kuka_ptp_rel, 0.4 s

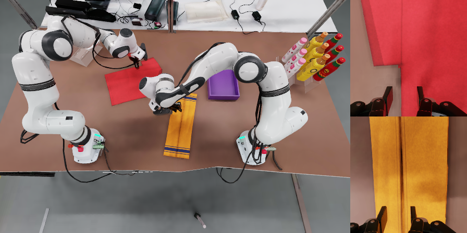R joints 28 52 52 -95 -39 91 -75, 194 -47 67, -8 -53 -84, 12 83 -54, 37. L joints 0 38 -26 -111 39 147 22, 585 270 31, 14 3 -99, -95 -26 -14, 34. Camera -245 -20 1088, 36 -1 -93, 1 -100 1

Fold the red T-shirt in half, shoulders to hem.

R: PTP_REL {A1 0.05, A2 -0.11, A3 -0.09, A4 -0.09, A5 0.07, A6 0.07, A7 -0.03}
R: GRIP(36.0)
L: PTP_REL {A1 -0.06, A2 -0.02, A3 0.06, A4 0.00, A5 -0.12, A6 -0.14, A7 0.32}
L: GRIP(34.0)
